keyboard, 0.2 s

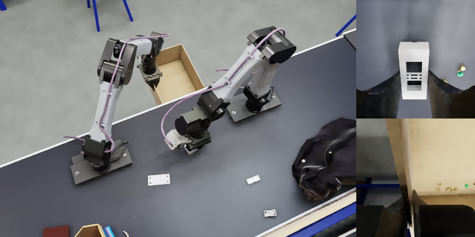R -107 1188 760, -1 100 0, 93 1 38, 4. L 66 1098 456, -27 94 -22, -54 4 84, 35. Camera 1118, 0 89 46, 100 0 0

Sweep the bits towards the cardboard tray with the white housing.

R> x4 L> r1 x35
